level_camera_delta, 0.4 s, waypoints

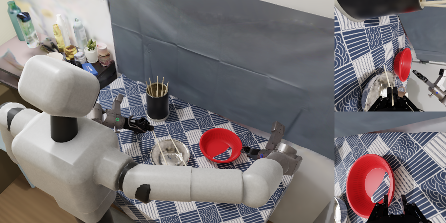R 330 1070 762, -25 75 61, 82 50 -29, 26. L -67 1029 861, 85 49 19, 50 -87 5, 3. Camera 1154, 0 73 68, 100 0 0

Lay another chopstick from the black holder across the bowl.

R500500500500500500501 L501523490490499498497
